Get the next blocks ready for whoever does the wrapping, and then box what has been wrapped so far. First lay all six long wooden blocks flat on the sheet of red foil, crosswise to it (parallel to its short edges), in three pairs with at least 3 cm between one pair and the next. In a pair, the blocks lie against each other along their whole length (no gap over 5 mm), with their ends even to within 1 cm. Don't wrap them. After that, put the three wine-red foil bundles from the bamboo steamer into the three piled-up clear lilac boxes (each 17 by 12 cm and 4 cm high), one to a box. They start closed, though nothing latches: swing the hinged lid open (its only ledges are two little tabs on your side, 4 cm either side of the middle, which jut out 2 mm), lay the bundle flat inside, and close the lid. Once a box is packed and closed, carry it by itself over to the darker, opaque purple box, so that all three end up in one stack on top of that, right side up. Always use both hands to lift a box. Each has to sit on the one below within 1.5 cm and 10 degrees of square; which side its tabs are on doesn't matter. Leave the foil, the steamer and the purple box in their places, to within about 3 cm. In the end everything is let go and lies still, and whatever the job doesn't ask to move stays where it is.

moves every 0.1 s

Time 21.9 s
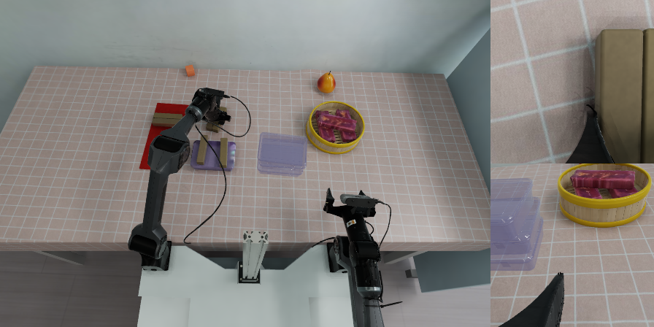C563 R581721335503541591600504495100 L471749426508594532596502471051

L506470500
L506467499
L506466499
L506473500
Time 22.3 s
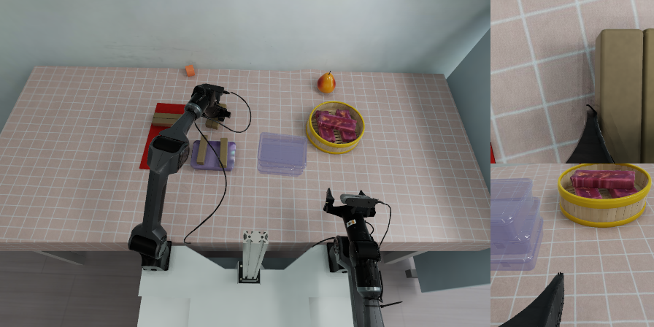C563 R581721335503541591600504495100 L471743426508595531596502471051

L506481500
L506486500
L506488500
L507488500
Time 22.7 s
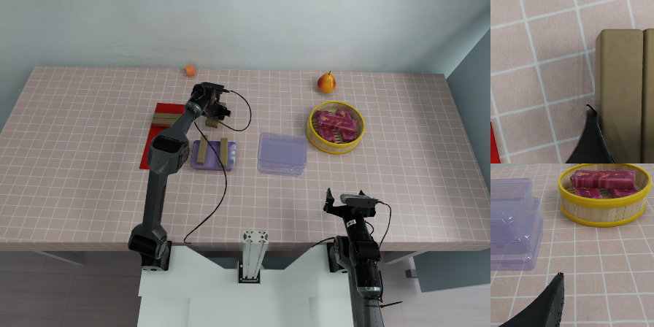C563 R581721335503541591600504495100 L471742426508595531596502471051

L506488500
L505490499
L504492500
L502496500
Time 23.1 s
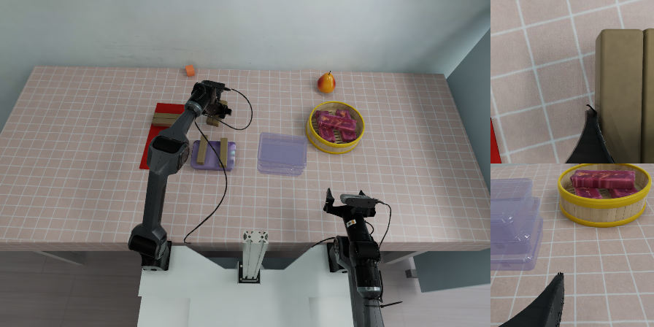C563 R581721335503541591600504495100 L473739427508594533596502471051

hold
hold
hold
L484498490497485499490
L466496481494470498490
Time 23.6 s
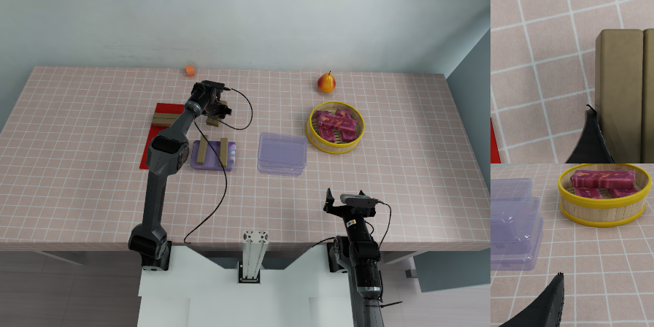C563 R581721335503541591600504495100 L473739426509594532596501472051

L453495476493457497490
L446495476493453498490
L443498477494451499490
L443501476495451500490
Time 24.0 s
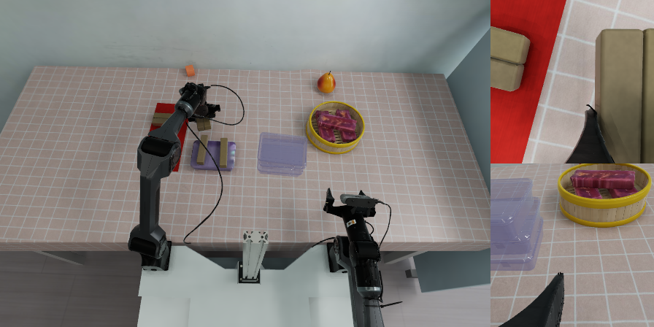C563 R581721335503541591600504495100 L457735417496597526597497526051

L444504475496451501490
L444505474497451502490
L444507474498451503490
L445508474499451504490
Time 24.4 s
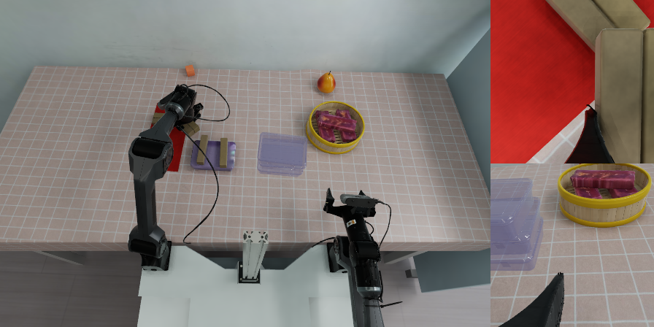C563 R581721335503541591600504495100 L441736410483597518570499571051

L446515474500451506490
L447521473499451508490
L452524475500455508490
L457526478500460509490
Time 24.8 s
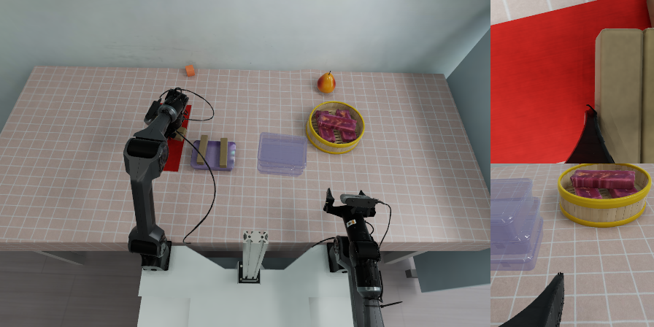C563 R581721335503541591600504495100 L427740403471595508526500596051

L470531485500474507490
L481534491499485505490
L489529495498494503490
L492524498499498502490
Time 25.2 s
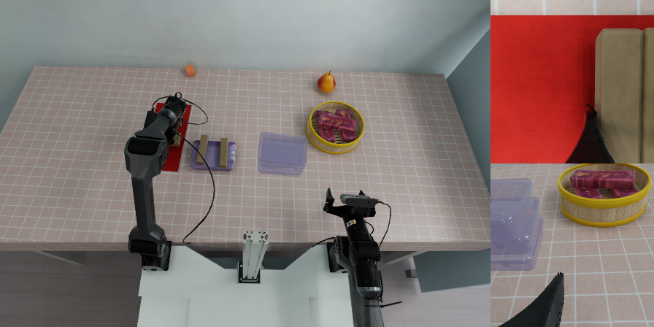C563 R581721335503541591600504495100 L422746400466594502509501600051

L493517498499499502517
L492512497499499502517
L498487497499501502513
L503465497499504501500
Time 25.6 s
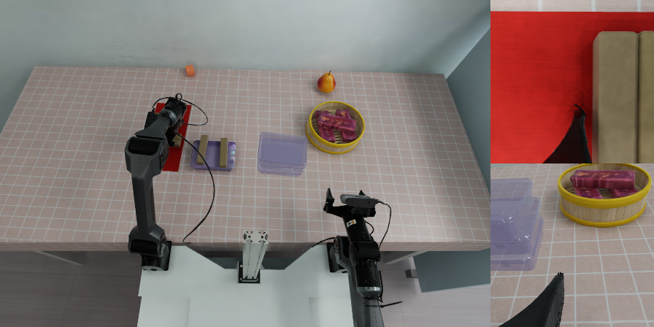C563 R581721335503541591600504495100 L423746401466594504510499600068

L517455489496516501506
L531455481493527500506
L546466475490538501511
L553475471489544502508
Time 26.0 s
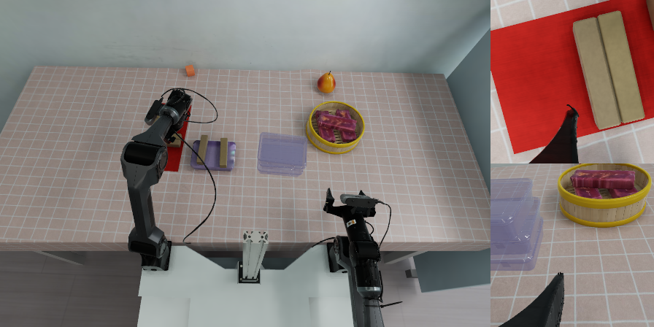C563 R581721335503541591600504495100 L434730397469594511539502592079

L557483470489547503513
L558486470489548503509
L556489471490548504511
L555490471490549504507
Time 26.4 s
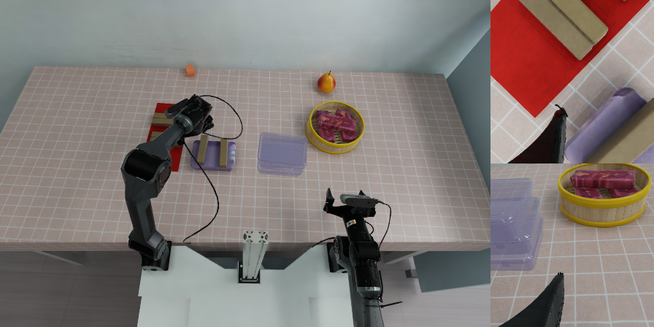C563 R581721335503541591600504495100 L454723389475595518581510557095

L550495473490549505506
L545499473490548506500
L538503480490547507500
L534506487490545508500
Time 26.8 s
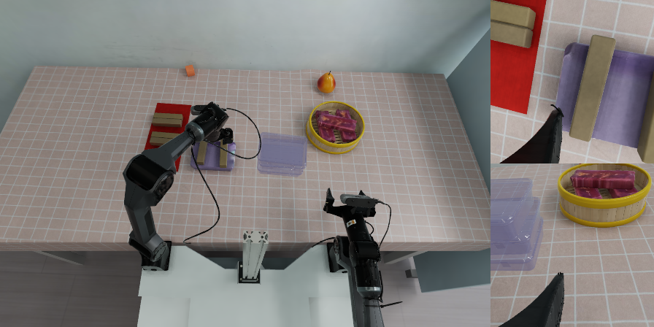C563 R581721335503541591600504495100 L469721382482596521598516512099

L520506493493530506500
L509506497496515504500
L501508499497504503500
L499508499498500502500
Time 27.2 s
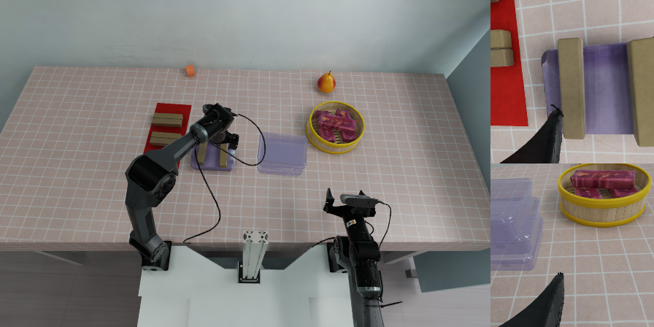C563 R581721335503541591600504495100 L474720380484596522597519486099

L498508499498500502500
L498508499498500502500
L498507499
L498505499
L498503499
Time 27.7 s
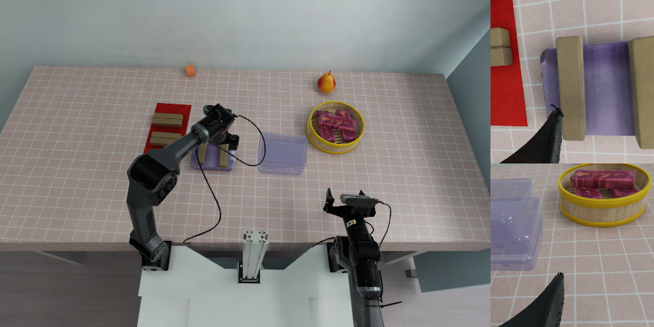C563 R581721335503541591600504495100 L474722380483596521597520485099

L499502500
L499502500
L499501500
hold
